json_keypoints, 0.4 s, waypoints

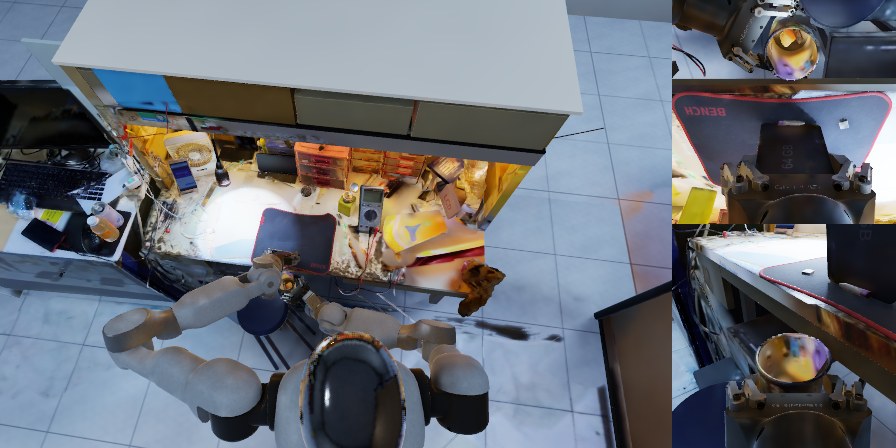R 420 219 -89, 61 62 -50, 71 -70 0, 71. L 486 196 62, 57 -10 -82, 17 98 -1, 81. Camera 1 14 1351, 42 0 -91, -3 -100 -1
{"right": {"points": [346.8, 144.5, -29.7, 387.5, 250.7, -89.1, 452.2, 186.8, -89.4]}, "left": {"points": [417.8, 208.8, 160.1, 494.8, 245.9, 61.9, 477.3, 146.6, 62.5]}}

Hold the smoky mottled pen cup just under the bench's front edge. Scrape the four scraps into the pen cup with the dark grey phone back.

{"right": {"points": [346.7, 144.5, -29.7, 394.3, 244.0, -89.1, 445.4, 193.5, -89.3]}, "left": {"points": [412.1, 209.6, 159.3, 487.0, 236.1, 61.0, 473.1, 157.8, 61.4]}}
